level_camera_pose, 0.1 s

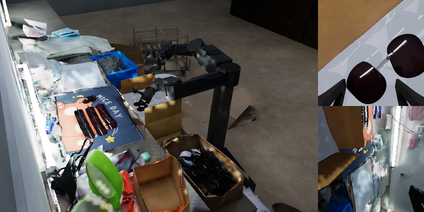R -81 879 1801, -87 37 -34, -35 -93 -12, 99. L -119 1100 1600, -44 90 4, 21 6 98, 65. Camera 1116, 0 56 83, 100 0 0
R480720700413537466465407488099 L470775650456590504521506598065

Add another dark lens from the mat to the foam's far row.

R480719700413537466465407488100 L470773650457590504521506598064
